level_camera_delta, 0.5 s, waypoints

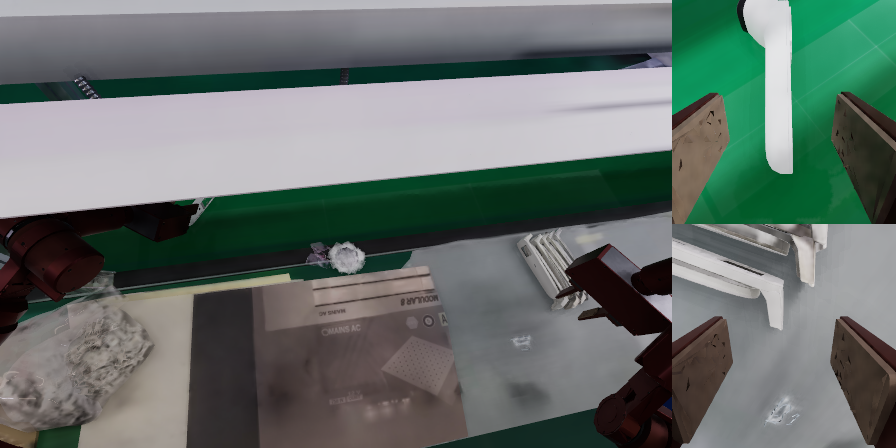R 516 590 136, -1 100 0, 62 0 -78, 44. L -272 602 330, 28 77 58, 90 0 -43, 45. Base. Head -10 64. Camera 655, 7 89 44, 100 -8 0

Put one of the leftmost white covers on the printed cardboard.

R498514500501500500489 L500500500500500500499 B500500500
